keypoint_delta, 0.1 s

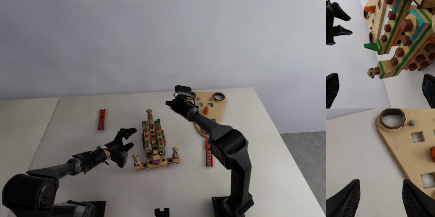R 85 713 577, 12 77 62, 97 3 -22, 49. L -167 719 385, 68 36 64, -27 93 -24, 99. Camera 887, -2 79 62, 100 3 0

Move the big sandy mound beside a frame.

R524517517520510492508507482 L500500500
